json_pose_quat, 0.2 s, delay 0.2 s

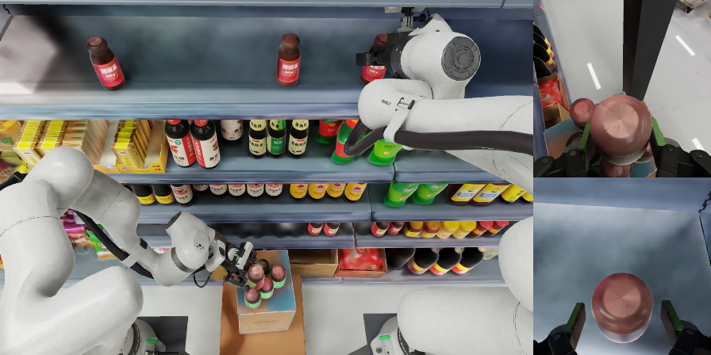R 616 -275 399, 76 9 -64, 12 -99 1, 80. L 244 34 -194, -29 -71 -64, -93 37 1, 57. Camera -119 24 1025, 52 -2 -85, -1 -100 2
{"right": {"position": [0.616, -0.275, 0.399], "rotation": [0.024, -0.903, -0.058, -0.425], "gripper": 0.080}, "left": {"position": [0.244, 0.034, -0.194], "rotation": [0.353, 0.510, -0.749, 0.233], "gripper": 0.057}}

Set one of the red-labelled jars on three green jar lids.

{"right": {"position": [0.613, -0.275, 0.401], "rotation": [0.025, -0.903, -0.056, -0.425]}, "left": {"position": [0.244, 0.035, -0.194], "gripper": 0.040}}
